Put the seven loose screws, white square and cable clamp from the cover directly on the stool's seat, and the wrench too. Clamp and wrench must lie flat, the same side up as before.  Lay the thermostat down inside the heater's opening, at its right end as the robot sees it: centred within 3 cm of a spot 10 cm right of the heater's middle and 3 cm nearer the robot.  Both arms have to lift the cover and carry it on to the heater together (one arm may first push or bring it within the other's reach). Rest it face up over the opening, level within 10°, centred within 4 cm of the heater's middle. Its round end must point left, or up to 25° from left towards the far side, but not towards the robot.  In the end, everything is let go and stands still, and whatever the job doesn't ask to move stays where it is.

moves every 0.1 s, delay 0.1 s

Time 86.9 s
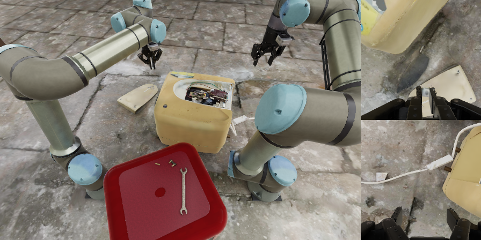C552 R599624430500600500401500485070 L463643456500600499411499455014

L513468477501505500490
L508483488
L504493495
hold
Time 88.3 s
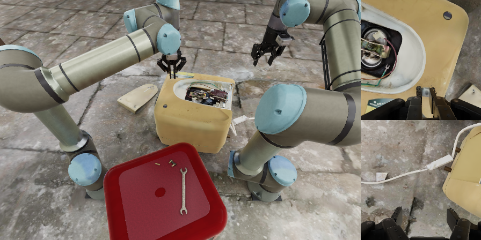C552 R599624430500600500401500485070 L495631415500600500400500495014

L541501382500533500490
L530502379500534500490
L518503379500534500490
L505505381500534501490
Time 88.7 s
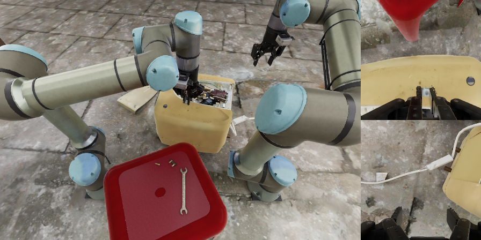C552 R599624430500600500401500485070 L509631372500600500407501536014

L494506388500533501490
L484507396500533501490
L478508407500531500490
L473508418500529500490
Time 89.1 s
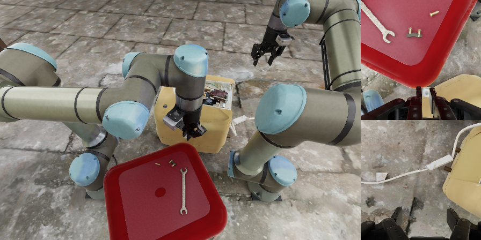C552 R599624430500600500401500485070 L506633332500600500429500571014

L471508430500525500490
L472508443500522500490
L475507456501518500490
L481506469501513500490
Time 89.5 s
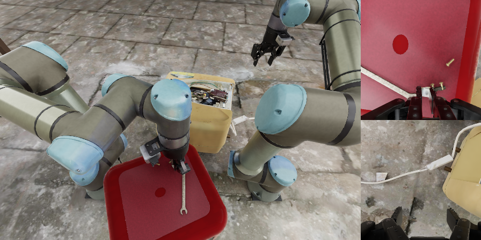C552 R599624430500600500401500485070 L496635307500600500455500589014

L488504482500508500490
L494503493500503501490
L498502498
hold
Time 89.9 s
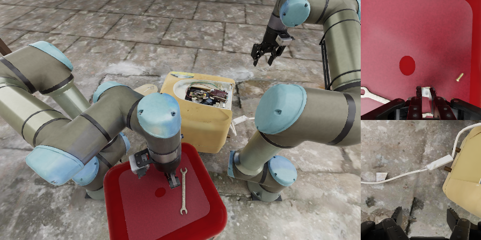C552 R599624430500600500401500485070 L492636301500600500463500593014

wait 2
L500503499
L500506499
L500508500
L500507500
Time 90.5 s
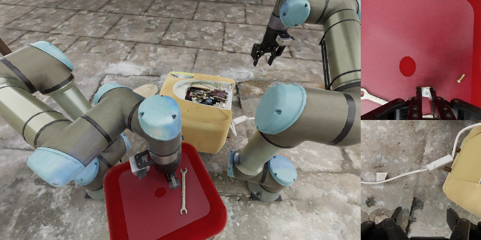C552 R599624430500600500401500485070 L492637301500600500463500593014

L500505500
L500504500
L500503501
hold
